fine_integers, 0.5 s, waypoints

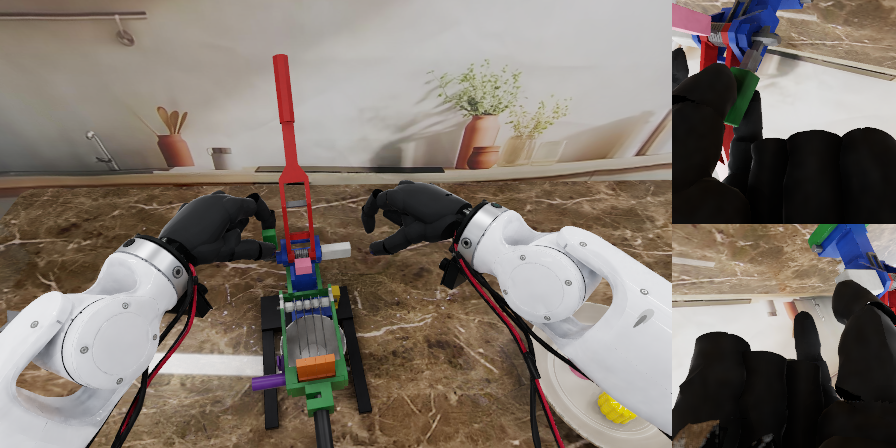R 531 -62 204, -11 87 -48, -99 -13 -2, 22, tips 6 -132 198, 16 -158 187, -25 -133 94, -8 -135 88, 8 -125 80. L 507 75 229, 18 -89 -42, 98 19 1, 9, tips 1 140 194, 6 152 183, -23 131 94, -13 128 84, 4 124 76. Camera 160 -10 625, 69 0 -73, 0 -100 0
53117,-6194,20447,-16884,14633,9877,2241,645,-13222,19802,1605,-15803,18737,-2550,-13331,9392,-792,-13538,8786,814,-12482,7979,50682,7493,22912,13518,16251,-8461,921,73,14040,19439,638,15161,18349,-2275,13073,9409,-1310,12836,8444,442,12365,7590

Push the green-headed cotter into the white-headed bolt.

53102,-6172,20452,-16884,14637,9877,2491,672,-13229,19790,1620,-15765,18711,-2550,-13331,9392,-792,-13539,8786,827,-12472,7993,50598,7496,22043,13522,16276,-8481,0,51,14015,19457,621,15205,18380,-2275,13073,9409,-1311,12837,8443,442,12365,7589
